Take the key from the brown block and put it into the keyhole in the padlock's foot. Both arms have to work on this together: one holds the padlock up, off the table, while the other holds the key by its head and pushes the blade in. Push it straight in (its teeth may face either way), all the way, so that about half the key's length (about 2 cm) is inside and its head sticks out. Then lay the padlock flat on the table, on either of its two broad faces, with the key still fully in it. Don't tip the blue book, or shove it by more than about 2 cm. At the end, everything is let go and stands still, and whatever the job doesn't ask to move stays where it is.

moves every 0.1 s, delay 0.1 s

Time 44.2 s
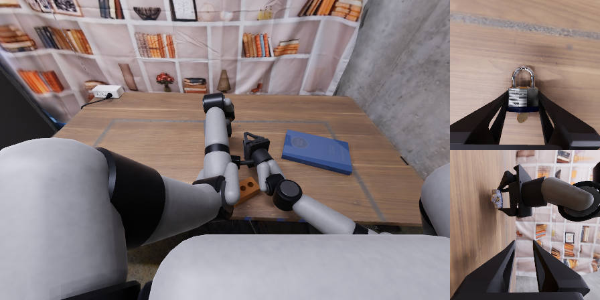C546 R519606370465505593500400505032e593594262 L492629393496590544600500509050e495584295

R510499498 L500508499506499500490
R505500498 L501506498503500500490
R506499499 L497504499502499501490
R507499499 L496502500
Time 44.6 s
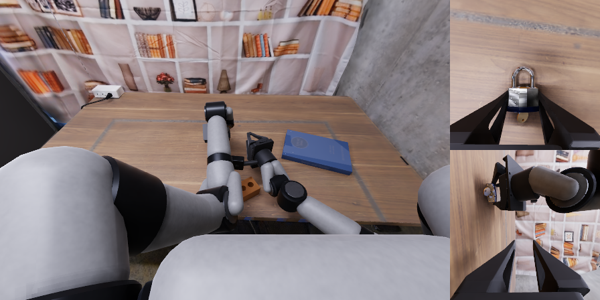C546 R522605369465505593500400505032e595593260 L493632394497587549600498509050e497587292

R509499499 L496504499502499502490
R507498499 L496504499502499502490
R504498499 L495504498
R502499500e499502496 L495503497
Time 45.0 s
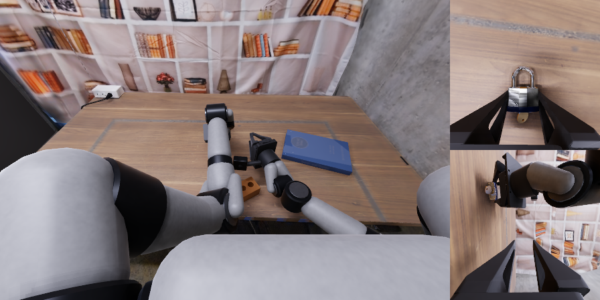C546 R524605368465505593500400505032e596593259 L493632394498586552600498509050e497588291

Re498503497 L495503496
L495503496
R499498500 L496503497
R499497501 L497502498
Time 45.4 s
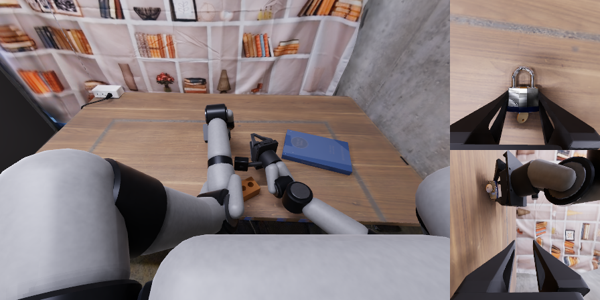C546 R525606368465505593500400506032e596593258 L493632394497585552600498509050e497588291

R499498501 L497503498
L498502498
L499502498
L499502499
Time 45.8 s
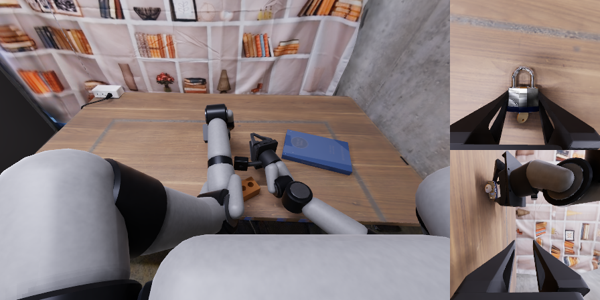C546 R524606368464505593500400506032e596593258 L492632394496585552600499510050e497588291

L500502499
hold
L500501499500500500522
L500501499500500500522
L500502499500500500521
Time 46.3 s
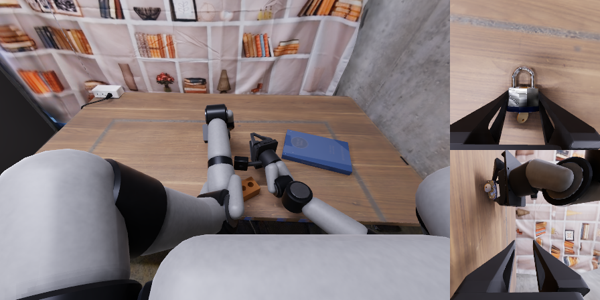C546 R524606368465505593501400505032e596593258 L492633393496586551600499510068e497588291

L500497502
L500496502
L500497502
L500497502
L500497502
L500498501
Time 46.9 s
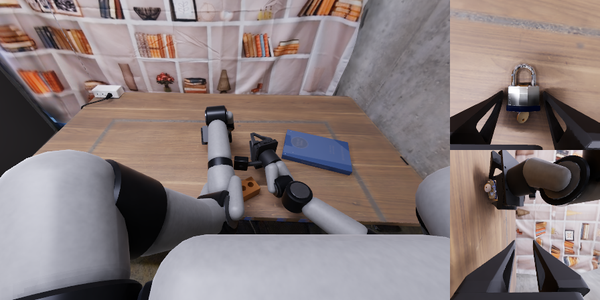C546 R524606368465505593501400505032e596593258 L492633393496586551600499510071e497588290

hold
hold
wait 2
L501491496
L502481492
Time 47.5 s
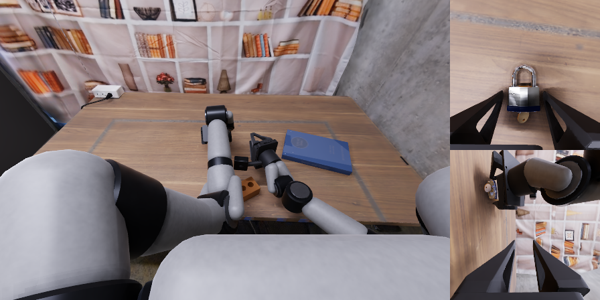C546 R524606368465505593501400505032e596593258 L492631393496585552600499510071e497589290

L502475488
L501477485
L500475480
L500471479
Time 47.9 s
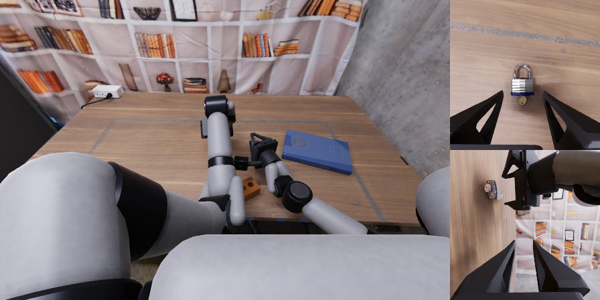C546 R524606368465505593501400505032e596593258 L493621389496585553600499509071e498589289

L499483487
L499498494e501496497
L500507496e501496497
L502505497
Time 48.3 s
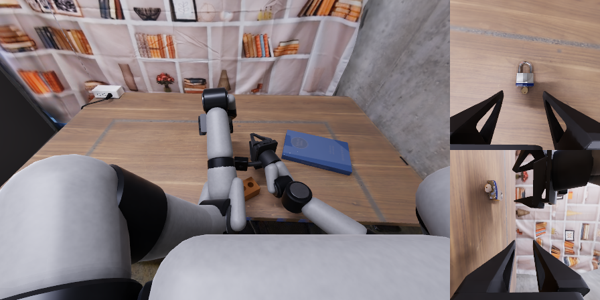C546 R525606368464505593500400506032e596593258 L492614385494585552599500511071e498590288

L504502500
L504503500
L503503500
L501501500
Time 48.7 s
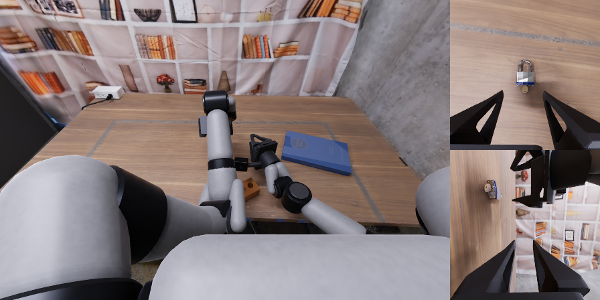C546 R524607368465505593500400505032e595594258 L492616385495585552599500510071e497591287

hold
hold
hold
hold
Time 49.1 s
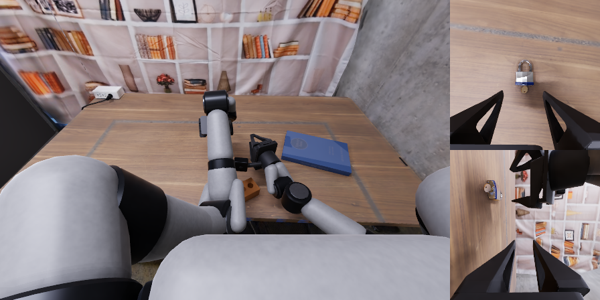C546 R524607368465505593501400505032e595594258 L492616385495585552600500510071e497591287

hold
hold
hold
hold
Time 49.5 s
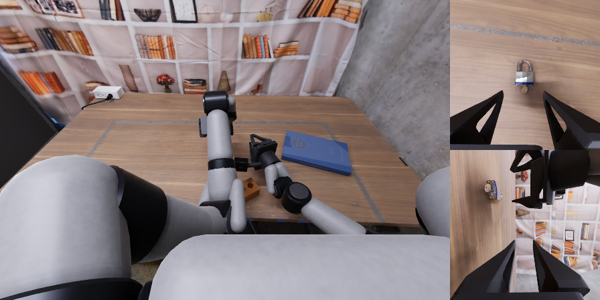C546 R524607368465505593501400505032e595594258 L492616385495585552600499510071e497591287

hold
hold
hold
hold
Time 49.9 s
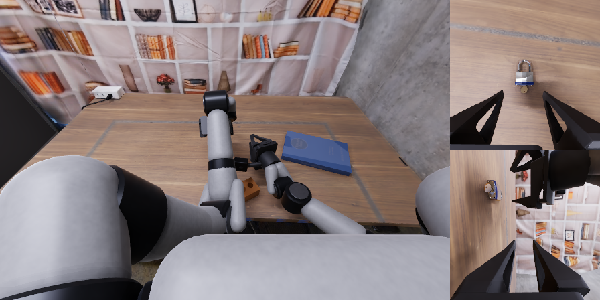C546 R524607368465505593501400505032e595594258 L492616385495585552600499510071e497591287

hold
hold
hold
hold
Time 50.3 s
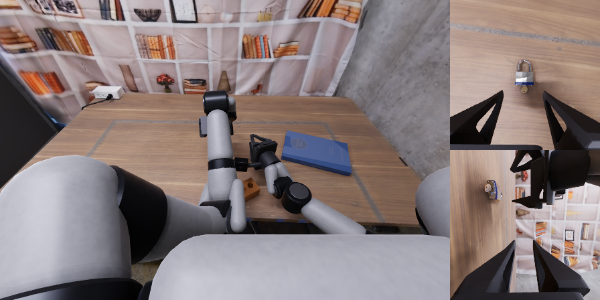C546 R524607368465505593501400505032e595594258 L492616385495585552600499510071e497591287

done
